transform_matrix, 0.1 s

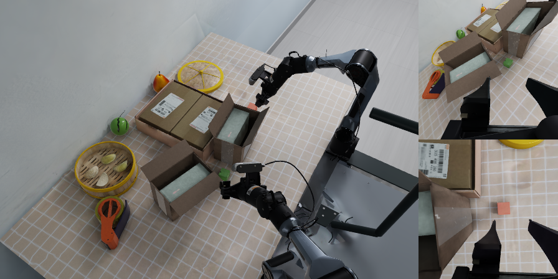R 352 -303 92, 34 0 -94, 0 -100 0, 65. L 235 157 171, 67 -36 -65, -66 -69 -29, 74. Camera 1 692 1140, 32 -53 -79, -85 -52 0
right matrix: 0.941 -0.002 0.338 0.352 -0.002 -1.000 -0.002 -0.303 0.338 0.002 -0.941 0.092; gripper: 0.065
left matrix: 0.348 -0.660 0.665 0.235 -0.625 -0.693 -0.360 0.157 0.699 -0.291 -0.654 0.171; gripper: 0.074

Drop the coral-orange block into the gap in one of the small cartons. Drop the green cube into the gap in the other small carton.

right matrix: 0.963 0.006 0.269 0.368 0.005 -1.000 0.004 -0.301 0.269 -0.003 -0.963 0.086
left matrix: 0.293 -0.742 0.603 0.246 -0.737 -0.577 -0.351 0.125 0.608 -0.342 -0.716 0.163; gripper: 0.068
